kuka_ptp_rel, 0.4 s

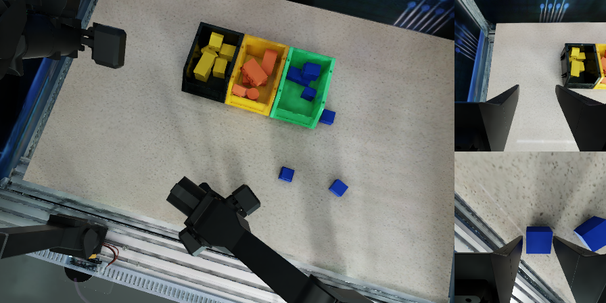R joints 68 111 72 -52 0 17, 126 10 25, 0 0 -100, 78 -62 0, 41. L joints 3 90 94 -60 2 4, 394 323 262, 56 -1 -83, -2 -100 0, 49. Camera 150 0 750, 19 5 -98, 26 -97 0

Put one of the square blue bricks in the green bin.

R: PTP_REL {A1 0.03, A2 -0.05, A3 -0.23, A4 0.35, A5 -0.16, A6 -0.14}
R: GRIP(20.4)
L: GRIP(50.4)
